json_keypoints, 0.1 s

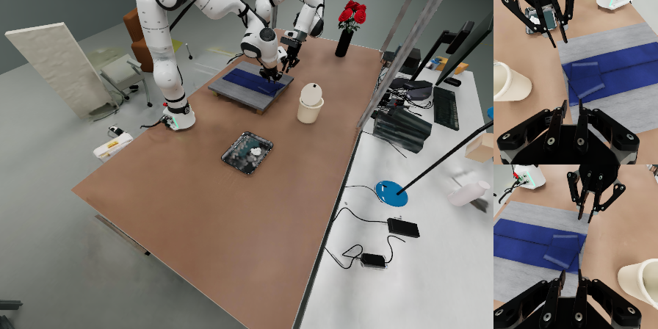R 402 -104 191, -6 46 -88, 99 17 2, 31. L 414 70 182, -11 -43 -90, -96 29 -2, 30. Camera 850 -1146 862, -31 50 -81, 86 51 -2
{"right": {"points": [409.2, -159.8, 297.4, 376.5, -108.4, 190.9, 427.0, -99.8, 191.8]}, "left": {"points": [428.1, 121.4, 289.3, 390.5, 77.7, 181.2, 438.2, 63.0, 182.1]}}

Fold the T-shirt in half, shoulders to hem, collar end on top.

{"right": {"points": [411.5, -163.2, 294.9, 376.3, -114.7, 187.9, 427.0, -105.2, 187.9]}, "left": {"points": [433.1, 120.0, 292.5, 391.0, 77.0, 185.6, 439.0, 61.0, 185.2]}}
